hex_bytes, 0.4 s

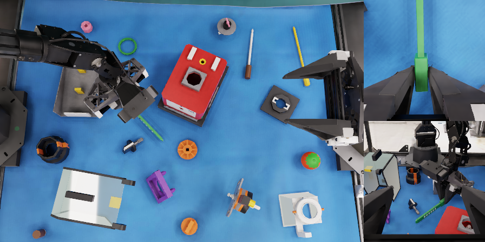R 185 498 152, -100 1 2, 2 -3 100, 68. L -129 762 221, 13 98 -16, -71 -2 -70, 11. Camera 790, 1 97 22, 100 -1 0

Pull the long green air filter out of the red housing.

8008008008008008000007F18048657E88047F1FFF
